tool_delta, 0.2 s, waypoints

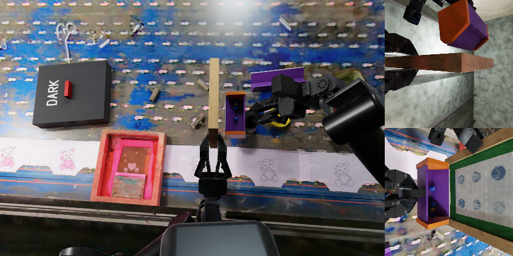R 122 819 283, -65 76 3, 5 1 100, 14. L -2 744 195, 4 -50 87, -100 0 4, 24. Camera 1015, -8 95 29, 100 8 0

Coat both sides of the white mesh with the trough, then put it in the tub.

R505499509499500499486 L500500499500500500476
